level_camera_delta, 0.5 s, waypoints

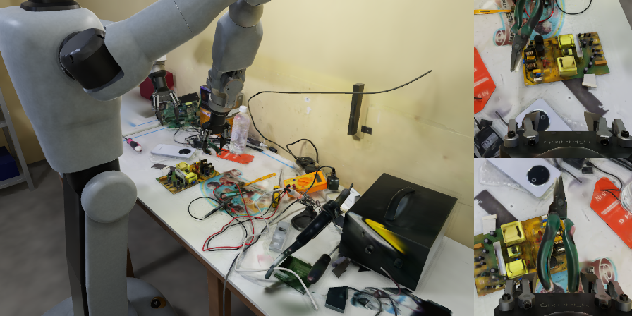R -83 561 1060, -17 94 28, 92 5 40, 55. L -252 535 1224, 25 88 -41, -85 0 -52, 60. Camera 684, 0 49 87, 100 0 0

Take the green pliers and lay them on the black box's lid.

R464494547500494500459 L553482476500505500508
